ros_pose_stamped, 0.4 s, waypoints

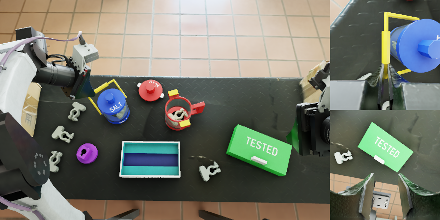R 234 -269 236, 51 11 -85, 20 -98 0, 40. L 404 264 100, 26 -58 -77, -75 -62 21, 6. Camera 102 30 702, 38 1 -93, 1 -100 0
right_pose: {position: {x: 0.2341, y: -0.2692, z: 0.2365}, orientation: {x: -0.958, y: -0.098, z: -0.269, w: 0.028}}
right_gripper: {position: 0.0400}
left_pose: {position: {x: 0.4045, y: 0.2644, z: 0.1004}, orientation: {x: 0.866, y: -0.370, z: 0.247, w: 0.228}}
left_gripper: {position: 0.0059}

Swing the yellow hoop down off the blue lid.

right_pose: {position: {x: 0.2342, y: -0.2692, z: 0.2367}, orientation: {x: -0.958, y: -0.098, z: -0.269, w: 0.027}}
right_gripper: {position: 0.0399}
left_pose: {position: {x: 0.3975, y: 0.2615, z: 0.0958}, orientation: {x: 0.862, y: -0.375, z: 0.238, w: 0.246}}
left_gripper: {position: 0.0022}
